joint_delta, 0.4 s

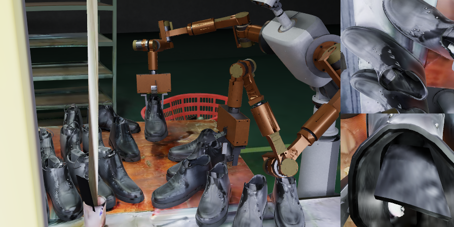R joints 21 47 27 -88 80 92 -22, 535 -230 198, 1 16 -99, 98 -17 -2, 63. L joints 0 64 -81 -110 -49 147 -49, 440 461 243, 5 0 -100, 0 -100 0, 84. Camera 955 1687 847, -24 -91 -33, -97 25 0

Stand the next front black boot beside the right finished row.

R477503463570508444281459
